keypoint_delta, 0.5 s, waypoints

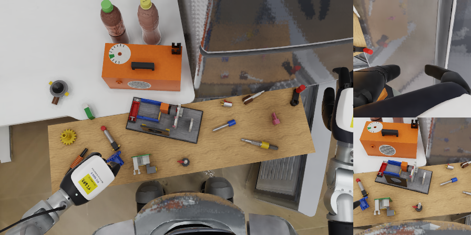R 373 611 219, 1 60 80, -3 -80 60, 40, tips -19 94 191, -20 148 198, -18 100 111, -38 101 107, -57 106 101. L -211 805 14, 4 98 19, 80 -15 58, 43, tips 10 93 193, 12 152 198, 12 102 112, 31 108 109, 49 113 101. Camera 891, 0 98 21, 100 0 0

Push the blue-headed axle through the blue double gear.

R500500500499496503500504497t500500500i500500500m500500500l500500500 L509547483529478523525494555t500500500i500500500
